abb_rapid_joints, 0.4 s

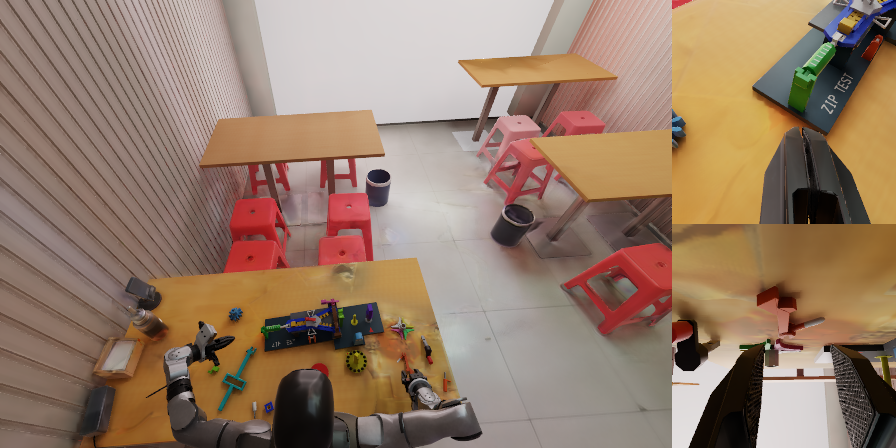R joints 9 -112 61 -29 -87 36 6, 185 -293 44, 68 4 -73, -4 100 2, 35. L joints -39 81 -35 45 -61 -1 -80, 306 288 131, 50 -71 -50, -78 -62 10, 0. Camera -74 -67 1085, 67 -2 -74, -6 -100 -3
T_ROB_R: MoveAbsJ [9.0,-112.2,60.6,-29.0,-87.2,36.2,6.2], vmax, fine, tool0;
T_ROB_R: g_MoveTo 35.3;
T_ROB_L: MoveAbsJ [-39.1,80.8,-35.5,44.6,-60.5,-0.6,-79.7], vmax, fine, tool0;
T_ROB_L: g_MoveTo 0.0;

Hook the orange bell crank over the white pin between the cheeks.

T_ROB_R: MoveAbsJ [8.9,-112.4,60.4,-28.7,-86.8,36.1,6.5], vmax, fine, tool0;
T_ROB_R: g_MoveTo 35.9;
